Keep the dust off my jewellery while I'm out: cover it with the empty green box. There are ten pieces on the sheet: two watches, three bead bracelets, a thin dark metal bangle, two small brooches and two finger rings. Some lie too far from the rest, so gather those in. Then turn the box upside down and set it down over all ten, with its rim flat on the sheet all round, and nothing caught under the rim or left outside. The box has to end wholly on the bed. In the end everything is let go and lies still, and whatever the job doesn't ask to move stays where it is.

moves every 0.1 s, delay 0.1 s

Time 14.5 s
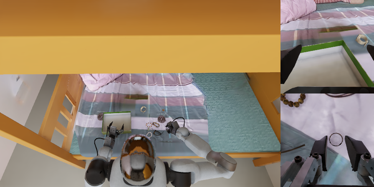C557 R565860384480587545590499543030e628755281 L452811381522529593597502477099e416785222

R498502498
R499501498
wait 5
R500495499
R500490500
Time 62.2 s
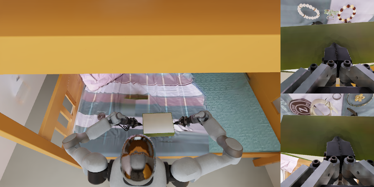C557 R574831382428570507491501400000e631732297 L506833380575566507495495600000e382767317

R492503498502498499500 L515496496503502499500
R493503498503498499500 L517497497504501499500
R493502498502498500500 L517496497504501499500e503494510
R491501496 L514495494e502493510
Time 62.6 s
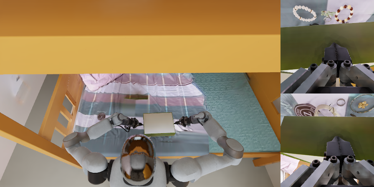C557 R575833383431572510490505401000e632732296 L508835381573568510494491599000e382766319

R489500497500498502500 L512491495501503498500
R488499497 L512491496500502497500
R488499496500497502500 L511491496500502497500
R488499496500497502500 L511492496500502497500
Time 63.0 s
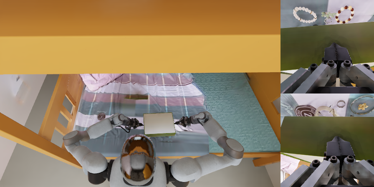C557 R576833383431572511490505401000e632732295 L508835380572569510495490599000e382764321

R488499496 L512492496501502497500
R488500497 L512492496501502497500
R488500497 L512492496501502497500
R488499497 L511492496501502497500
R488499496 L511492496501502497500
R488499496 L511492496501501497500
R488499496 L511492496501501497500
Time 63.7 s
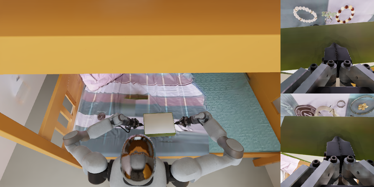C557 R576833383431572510491506401000e632732295 L508835380572568510495490599000e382764321

R488499496 L511492495500502497500
R488499496 L511492496500502497500
R488499496 L511492496500502497500
R488499496 L511492497501502498500
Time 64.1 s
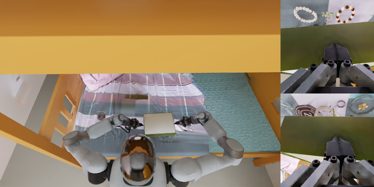C557 R576833383431572510491506401000e632732295 L508835380572568510495490599000e382764321

R488499496 L511492497
R488499496 L511492497501502497500
R488499496 L511492496500502497500
R488499496 L511492496500502497500
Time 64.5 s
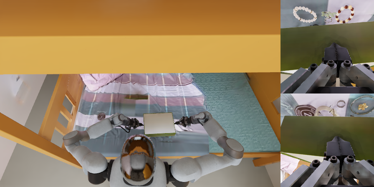C557 R576833383431572510491506401000e632732295 L508835380572568510495490599000e382764321

R488499496 L511492496
R488499496 L511492497
R488499496 L511492497
R487504494500499503500 L510495496501502499500
R486509492501499504500 L509498495502503500500
R486512489501499504500 L509500494502503500500
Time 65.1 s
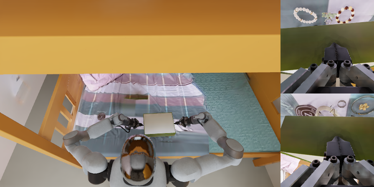C557 R575834383431571512490507401000e632732295 L508836380572569510496490599000e382763321

R486512490501500504500 L509499494502503499500e502491509
R487518493500499503500 L510508495502503499500e504493511
R486522494499498503500 L510514496501503498500
R487521497 L510516496
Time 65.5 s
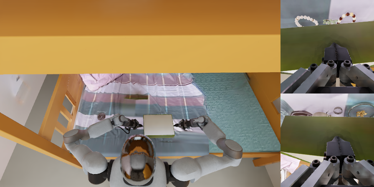C557 R575841381429570514488508401000e631734295 L507841380570570510498488599000e382761323

R488515497 L511510497
R488511498 L511507497e505498508
R488510498 L512505497e505495510
R488509497 L511503497
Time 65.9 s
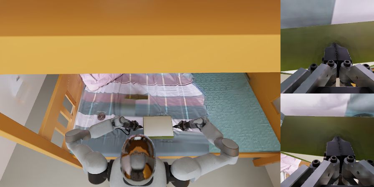C557 R575848381429569513488507401000e630738298 L507848379570570509498489599000e384762324

R489507497e497510501 L512500497
R489507497e497510500 L512500497
R488505499 L512501496
R488505500 L511502496e505497508
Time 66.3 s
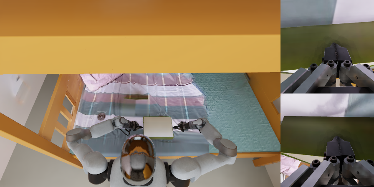C557 R575851380429569513488507401000e629740298 L507850380570570509498488599000e385762326

R488505499 L512500496e504495509
R489503498 L512496496
R488501497 L512495496
R488501497 L512495496
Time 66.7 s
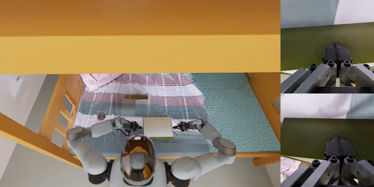C557 R575853381429569513488507401000e628741299 L507852380570570509499488599000e385761327

R488501497 L511495496
R488501497 L511495496
R488501497 L512495496
R488501497 L512495496
R488501497 L511495496
R488500497 L511495496
R488500497 L512495496
R488501497 L512495496
R488501497 L511495496
R488500497 L511495496
R492502497 L508497496
R496504497 L504499496
R499504497 L500499495
R503503497 L495499496
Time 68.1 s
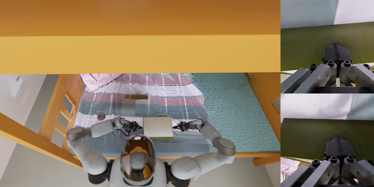C557 R575853381428568513489507401000e628742299 L507852379572569509499488599000e385760327

R508494498500499500539 L491491497500500499539
R513486499500500500539 L488484498500500500539e488483498
R514473501500500500540 L489472499500500500540e486478498
R512466500500500500540 L490464500501500500540
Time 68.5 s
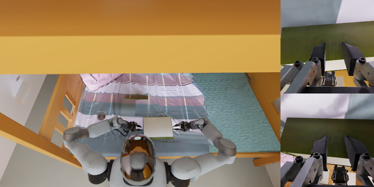C557 R578849380428568512490507401033e629740298 L503848378572569509499489599033e381756325

R508463501501500500540e508489482 L493463498501501500540
R505465500500500500540e507492483 L497462500501501499540
R500480500500499500531 L501477501501500499532
R499494500501499500517 L502492500501500499518
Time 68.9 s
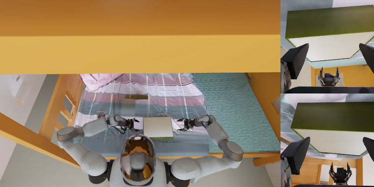C557 R582836380428568512490507401086e632736292 L499834378572569509499488599085e376749323

R498501498500499500507 L502499499500501499508
R499502498
R500502498
R499502498
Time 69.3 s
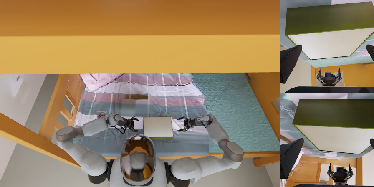C557 R582835381428568512490508401098e632735292 L500833378572569509500488599098e376749323

R499501498
hold
hold
hold
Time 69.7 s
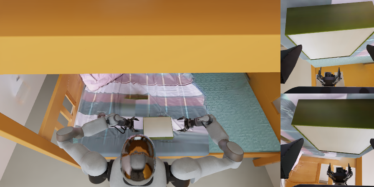C557 R582835380428568512490507401098e632735292 L500833378572568509500488599098e376749323

hold
hold
hold
hold
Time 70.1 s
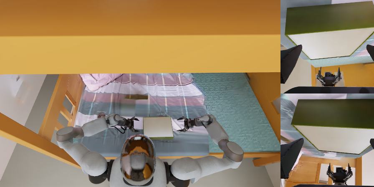C557 R582835380428568512491507401098e632736292 L500833378572568509500488599098e376749323

hold
hold
hold
hold
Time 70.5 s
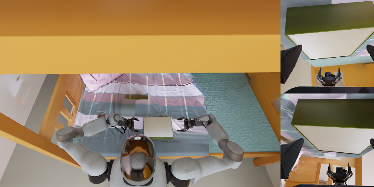C557 R582835380428568512491507401098e632736292 L500833378572568509500488599098e376749323

done
